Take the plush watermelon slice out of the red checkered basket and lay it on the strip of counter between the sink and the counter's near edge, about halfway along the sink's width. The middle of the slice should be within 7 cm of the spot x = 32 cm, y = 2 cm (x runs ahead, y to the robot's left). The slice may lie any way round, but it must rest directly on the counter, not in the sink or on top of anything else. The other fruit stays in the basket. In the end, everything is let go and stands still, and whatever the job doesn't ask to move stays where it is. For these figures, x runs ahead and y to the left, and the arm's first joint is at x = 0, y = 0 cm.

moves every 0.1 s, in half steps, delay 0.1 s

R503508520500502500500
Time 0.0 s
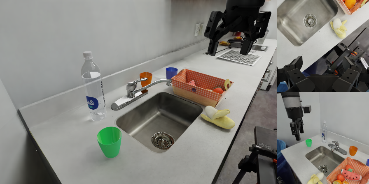C530 R560530346498600502599502510085

R508514540500504500500
R517528579500508502500
R522536601498512502500
R527546623498514502500
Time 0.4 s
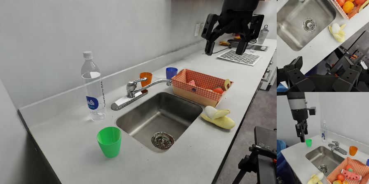C530 R562533355498600502600502507085

R527550629498514502500
R528552635498514502492
R528550637498516502492
R528552635498516502488
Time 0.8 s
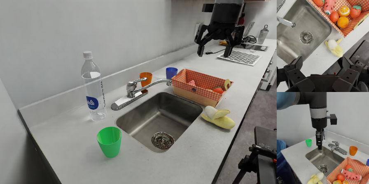C530 R566540376496600501600504499085

R528554635500516502495
R526560633500516502492
R526562633498516502495
R527568629498514502493
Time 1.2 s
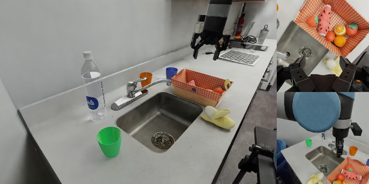C530 R571551405495600502599505488071

R527572625498514502500
R523578609500512502500
R520582595498510502500
R513574561
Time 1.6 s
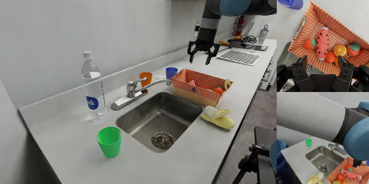C530 R576564427494600502598506480066

R509562534
R504534510
R504518502
R502506496
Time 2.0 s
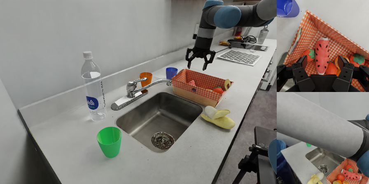C530 R577573433494600501597506478066

R502506496
R500504496
R500504498
R500504498
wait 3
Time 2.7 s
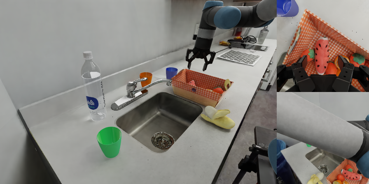C530 R577574433494600501597506478066

hold
R500516500
R498532500
R496556500
R494568500500502500500
R492578500
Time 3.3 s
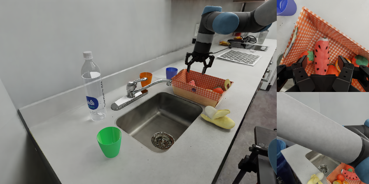C530 R577580433494600501597506478066

R492580500
R494572500
R494562500
R496544500
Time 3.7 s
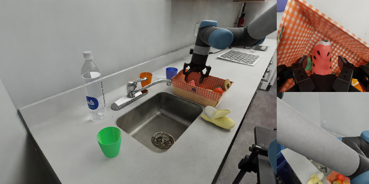C530 R576594433494600501597506477066

R496532500
R496518500500500500460
R496510500500500500460
R498504500500500500460
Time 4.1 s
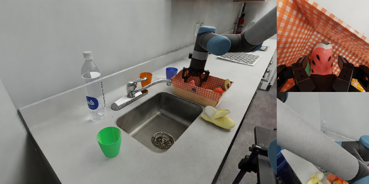C530 R575599433494600501597506477058

R498502500500500500460
R498502498500500500461
R498502498500500500461
R500502500500500500461
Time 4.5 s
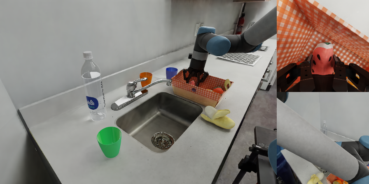C530 R575600433494600501597506477039

hold
R500476500
R500452500
R500410502
R500386502
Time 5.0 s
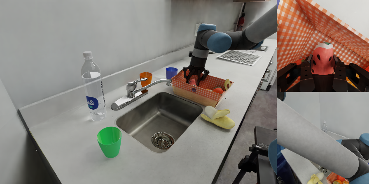C530 R575595433494600501597506477039

R498362490
R495356476
R489378435
R484404403
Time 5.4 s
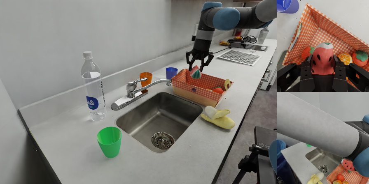C530 R575575431494600500597506477039

R479450371
R478474363
R476496355
R476496357
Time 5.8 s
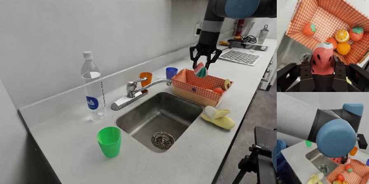C530 R572564410494600501597506477039

R476500357
R478502357
R478510357
R478516359
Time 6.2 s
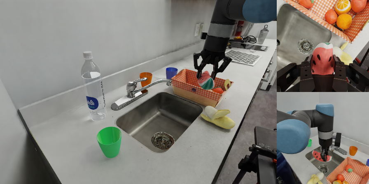C530 R567564380494600501597506477039

R480536365
R482552369
R484578397
R487592421
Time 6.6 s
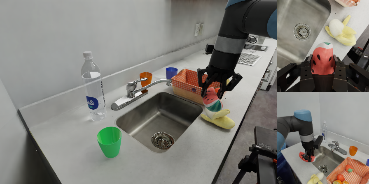C530 R563572356494600501597506477039

R494584460
R499568478
R500534496
R500516498
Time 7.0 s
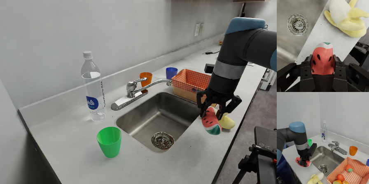C530 R562585348494600501597506477039

hold
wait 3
R500512500
R500526500
R500544500
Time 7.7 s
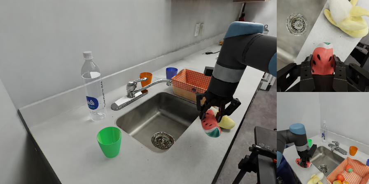C530 R562588348494600501597506477039

R502550500
R502550500
R500544500
R500534500
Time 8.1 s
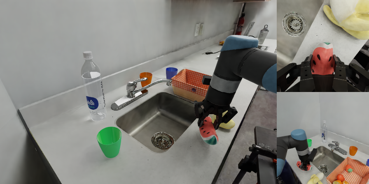C530 R562597348494600501597506477039

R500524500
R502512500
R502506500
hold
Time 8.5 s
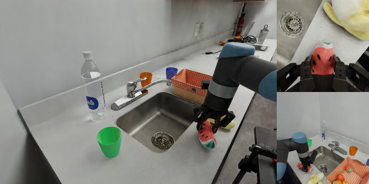C530 R562601348494600501597506477039

hold
R500500498500500500533
R500500498500500500533
R500484500500500500533
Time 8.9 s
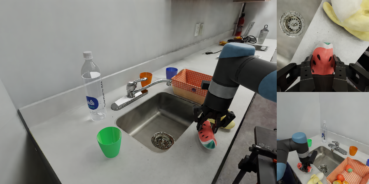C530 R562601348494600501597506477042

R500470500500500500527
R500436502500500500518
R500414502500500500505
R500390502502500500511
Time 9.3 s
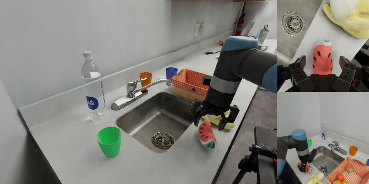C530 R562596347494600501597506477072

R498384502502500500508
R498402502502500500510
R498424504
R500462502
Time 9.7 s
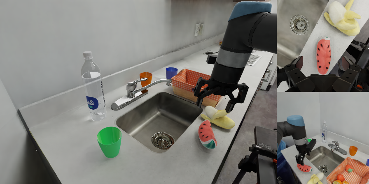C530 R562576348494600501597506477084

R498482502
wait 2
R500496502
R500496502
hold
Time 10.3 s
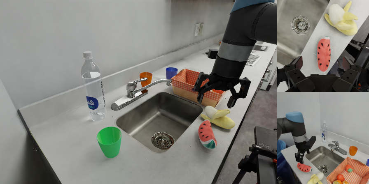C530 R562572348494600501597506477085

hold
hold
hold
hold
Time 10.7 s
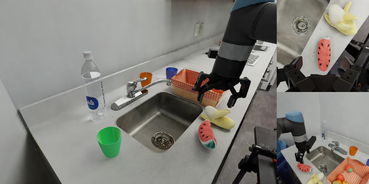C530 R562572348494600501597506477085

hold
hold
hold
hold
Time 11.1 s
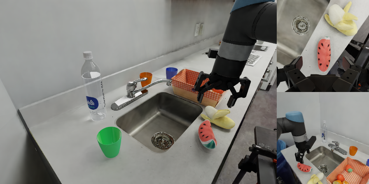C530 R562572348494600501597506477085

hold
hold
hold
hold
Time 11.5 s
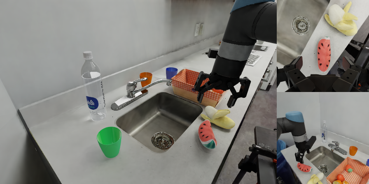C530 R562572348494600501597506477085

done
